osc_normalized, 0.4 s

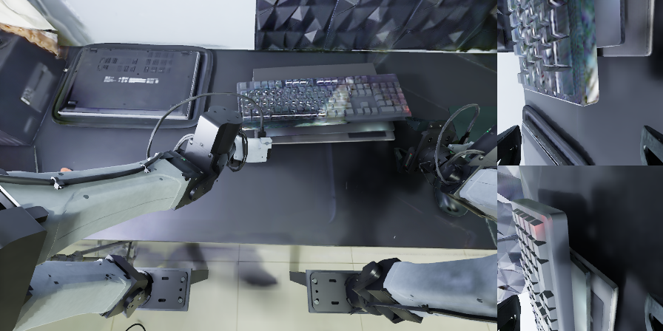R 346 -381 61, 84 9 -54, -54 -2 -84, 83. L 348 38 76, 77 -21 -60, -61 2 -79, 81. Camera 49 -1 571, 39 1 -92, 1 -100 0

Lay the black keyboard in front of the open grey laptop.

[0.113, -0.184, 0.029, 0.084, 0.061, 0.121, -0.68, 0.034, -0.031, -0.062, -0.004, 0.010, 0.015, -0.64]
